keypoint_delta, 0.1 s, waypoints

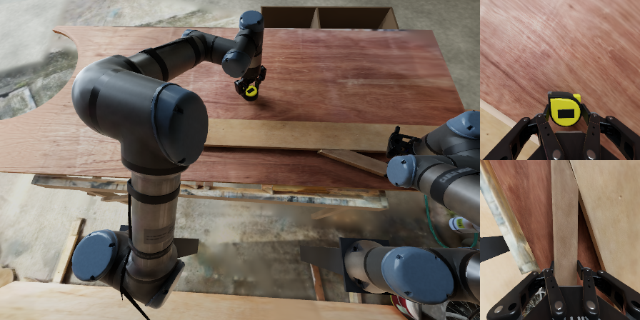R 533 739 247, 0 100 -1, 40 1 92, 51. L 25 727 607, 1 100 0, 81 0 58, 69. Camera 765, -3 93 37, 100 3 0

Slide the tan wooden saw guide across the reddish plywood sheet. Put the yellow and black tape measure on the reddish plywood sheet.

R501499508516501539483499466 L500503500467501477533500523
